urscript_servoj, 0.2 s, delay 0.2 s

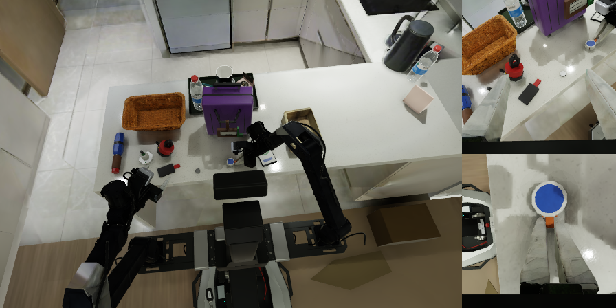R joints 29 137 -73 0 29 -52, 356 -28 18, 6 62 -79, 100 -7 2, 8. L joints -8 49 -22 -5 -19 21, 212 256 282, 81 -44 -39, -54 -82 -18, 76. Camera -141 27 1065, 46 -3 -89, -10 -100 -2
servoj([0.5085, 2.3963, -1.2716, 0.0038, 0.5048, -0.9057]) # right
rq_move(234) # right
servoj([-0.1327, 0.8488, -0.3822, -0.0903, -0.3379, 0.3677]) # left
rq_move(59) # left

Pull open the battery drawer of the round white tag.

servoj([0.5093, 2.4138, -1.2632, -0.0223, 0.5063, -0.9020]) # right
rq_move(255) # right
servoj([-0.2168, 1.4789, -0.6678, -0.1684, -0.5756, 0.6155]) # left
rq_move(101) # left
